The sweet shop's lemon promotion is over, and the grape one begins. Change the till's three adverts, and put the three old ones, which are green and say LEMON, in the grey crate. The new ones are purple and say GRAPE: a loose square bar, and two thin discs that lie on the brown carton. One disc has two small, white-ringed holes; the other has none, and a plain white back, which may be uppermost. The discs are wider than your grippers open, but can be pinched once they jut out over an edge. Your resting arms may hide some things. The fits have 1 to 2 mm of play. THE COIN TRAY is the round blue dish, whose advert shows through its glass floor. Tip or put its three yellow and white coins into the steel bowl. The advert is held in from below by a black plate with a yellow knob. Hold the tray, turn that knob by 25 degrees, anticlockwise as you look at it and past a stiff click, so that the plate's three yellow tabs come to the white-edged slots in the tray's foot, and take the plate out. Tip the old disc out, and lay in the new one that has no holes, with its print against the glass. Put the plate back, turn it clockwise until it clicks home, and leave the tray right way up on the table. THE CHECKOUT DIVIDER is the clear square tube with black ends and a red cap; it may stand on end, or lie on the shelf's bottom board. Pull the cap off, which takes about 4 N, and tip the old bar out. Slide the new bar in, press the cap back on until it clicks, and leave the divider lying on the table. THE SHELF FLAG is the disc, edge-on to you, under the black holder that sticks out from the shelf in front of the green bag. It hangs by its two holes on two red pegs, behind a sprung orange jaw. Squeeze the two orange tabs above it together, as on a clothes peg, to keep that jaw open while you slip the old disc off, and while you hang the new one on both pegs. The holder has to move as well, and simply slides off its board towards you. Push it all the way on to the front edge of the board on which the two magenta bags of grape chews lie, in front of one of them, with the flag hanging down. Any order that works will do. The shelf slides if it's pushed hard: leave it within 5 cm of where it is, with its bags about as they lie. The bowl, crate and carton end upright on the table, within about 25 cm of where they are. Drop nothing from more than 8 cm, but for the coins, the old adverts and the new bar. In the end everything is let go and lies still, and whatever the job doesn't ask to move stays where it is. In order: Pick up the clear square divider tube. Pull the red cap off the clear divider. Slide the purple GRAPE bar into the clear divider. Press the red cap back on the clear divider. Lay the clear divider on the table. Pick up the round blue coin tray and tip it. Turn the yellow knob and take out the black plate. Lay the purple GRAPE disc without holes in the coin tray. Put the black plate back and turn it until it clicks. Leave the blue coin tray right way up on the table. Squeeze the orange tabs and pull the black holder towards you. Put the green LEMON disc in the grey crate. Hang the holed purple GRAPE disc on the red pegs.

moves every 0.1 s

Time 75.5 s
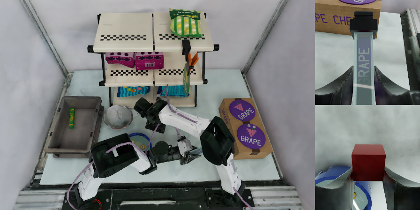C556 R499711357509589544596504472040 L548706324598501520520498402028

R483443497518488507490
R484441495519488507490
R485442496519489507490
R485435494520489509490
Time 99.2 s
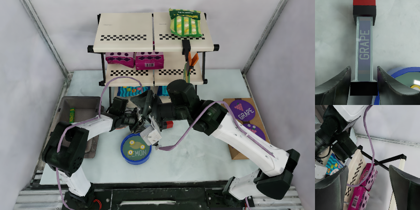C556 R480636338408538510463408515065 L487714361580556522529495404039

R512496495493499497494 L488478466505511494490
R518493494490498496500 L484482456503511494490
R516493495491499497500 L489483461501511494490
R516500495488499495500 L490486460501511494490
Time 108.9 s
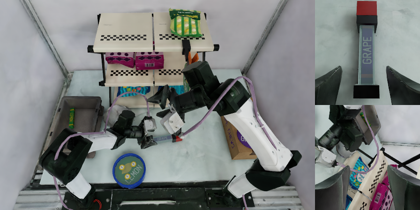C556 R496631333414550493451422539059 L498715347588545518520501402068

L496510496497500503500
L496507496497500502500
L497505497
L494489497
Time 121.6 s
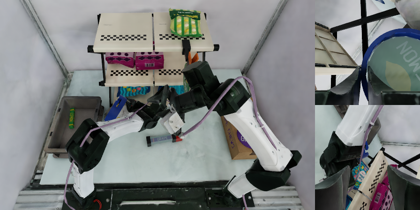C556 R496631333414550493451422539059 L464687382453539579446559439009

L502479500510496513492
L503483499509497513492
L504484498509497513492
L503482498509497512492
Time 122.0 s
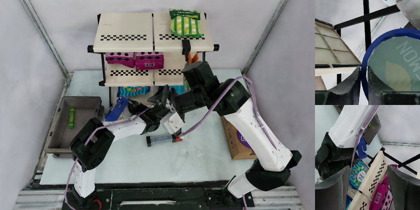C556 R496631333414550493451422539059 L466688382450532580441555441009

L501479499509497509492
L499477500508497506492
L497477500507496504492
L497476500506496503492
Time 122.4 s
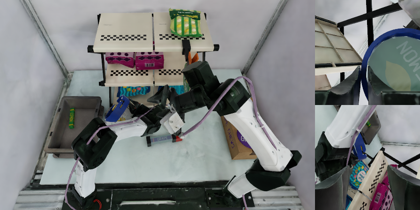C556 R496631333414550493451422539059 L467688382449528581438554443009

L497478499505496503492
L497478500505496503492
L498479500505497503492
L499481501504498502492
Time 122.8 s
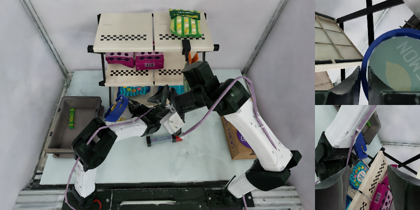C556 R496631333414550493451422539059 L466686381446525581438553442009

L501485501503499500492
L501488502503499498492
L501491501502500498492
L500496500
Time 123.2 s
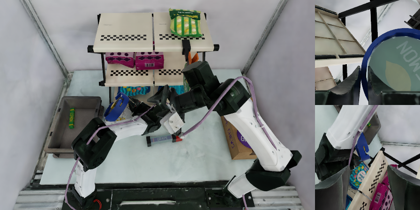C556 R496631333414550493451422539059 L466683382445523581438554443009

hold
hold
hold
hold
hold
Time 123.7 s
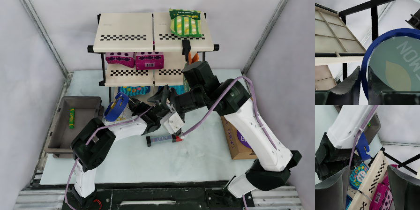C556 R496631333414550493451422539059 L466682382445522581438555443009

L500503500
L500504500
L490496494499498492492
L480488488499496483492
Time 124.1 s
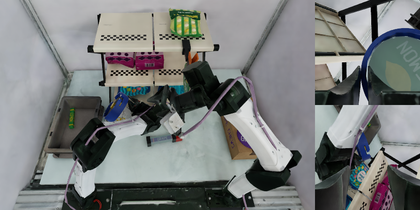C556 R496631333414550493451422539059 L465682381445523580440556443009

R507496500 L471481482499494476492
R513493501 L467476480499493471492
R519489500 L465481480498491469492
R521485498 L466490478496490470492
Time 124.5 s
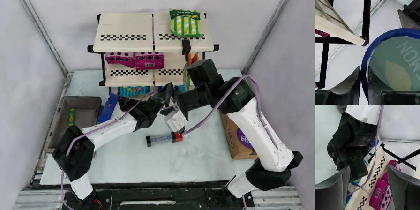C556 R499629335414551496452421538059 L456671375447534578460571442010

R521486495 L468500475495489471492
R520489494497497500500 L470505473494488471492
R513495495496497499500 L472508471494487471492
R505501494495496499500 L473508471494486470492
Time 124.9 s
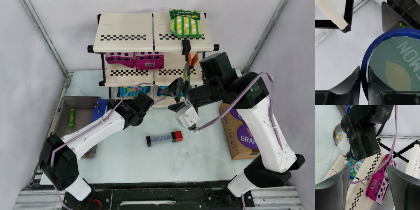C556 R505624336414550497452420537059 L447669366450548572485577438010

R500504493495496499500 L476511470495484470492
R499504494496497500500 L479513470494483470492
R499501495497498501500 L483516470494483471492
R499500496497498501500 L485518471494482471492
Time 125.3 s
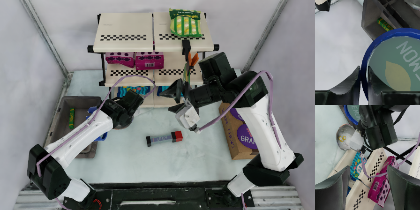C556 R506625335414551494451422538059 L439669358453560565514577438010

R499500496498498501500 L488520471494481472492
R499500498 L489521471493481472492
L493523472493480472492
L495524473493480472492
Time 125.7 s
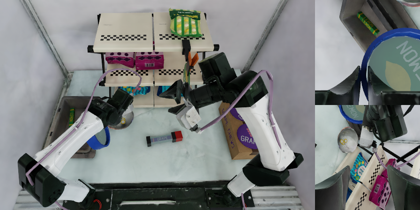C556 R505625334414550492451422539059 L434672350458571556541570442010

L499525474492479472492
L501527474492479472492
L504528475491478472492
L506528475491478472492
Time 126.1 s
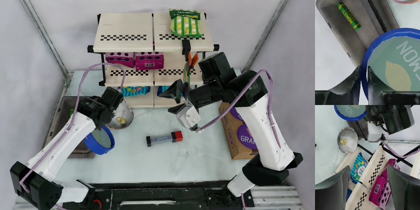C556 R505625334414550492451422539059 L431675344465580549565558451010

L509529476490478472492
L511529476489478472492
L514529477489477472492
L515528477489477471492
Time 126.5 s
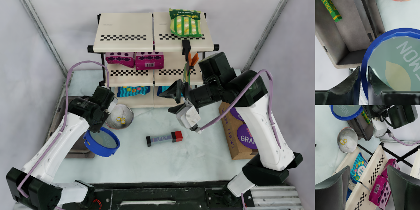C556 R505625334414550492451422539059 L431678340473587541582544463010

L517526478489477471492
L519523479490477470492
L522520481490477470492
L524519482490478469492
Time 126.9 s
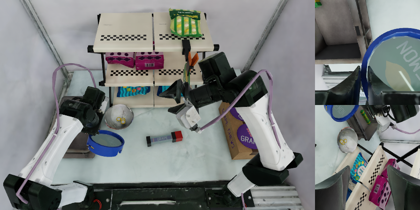C556 R505625334414550492451422539059 L431682336485593534596522482010

L525517483490478469492
L526515483490478468492
L529511485490478468492
L530509486490478467492
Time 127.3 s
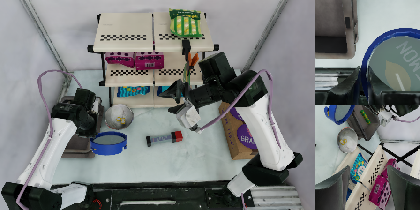C556 R505625334414550492451422539059 L433683332497595531600503502010

L532506487490479466492
L532505487490479465492
L533501487490479464492
L534498488490479463492
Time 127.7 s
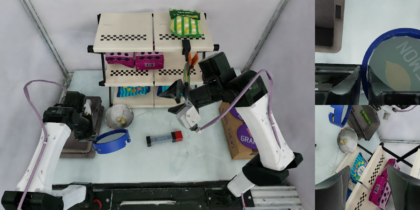C556 R505625334414550492451422539059 L435684329511595530596483521010

L535496489490480462492
L536494489490480462492
L536491490490481461492
L537488490491481461492
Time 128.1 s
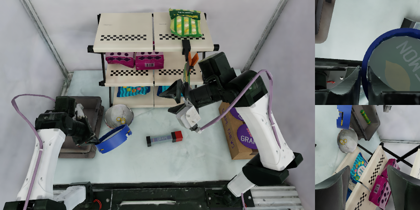C556 R505625334414550492451422539059 L438683327525591532585464539009

L536486491491481460492
L536485492490482459492
L535483493490482458492
L534482494490483458492
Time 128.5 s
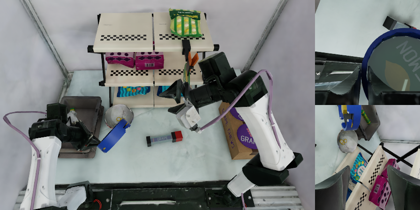C556 R505625334414550492451422539059 L441681324537585536566448554009

L533481494490483457492
L532478494490483457492
L530477496490483456492
L529476497489484456492
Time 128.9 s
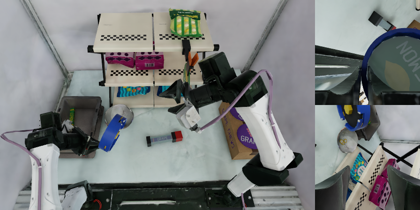C556 R505625334414550492451422539059 L444680321548577541542438566009

R488508501499501500500 L527477498490486458492
R475516502498501499500 L525476499491488460492
R464524504496502499500 L523476500492489461492
R470516501497502500500 L521476502494492466492
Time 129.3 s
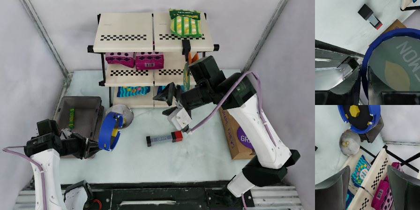C556 R499631334415552490449424540059 L446680320556570544521436574009

R470514504498504501500 L519476502494492466492
R468515506498505501500 L518476503494492466492
R460522505496504500500 L517476502494490464492
R468517504497503500500 L516476502495493467492
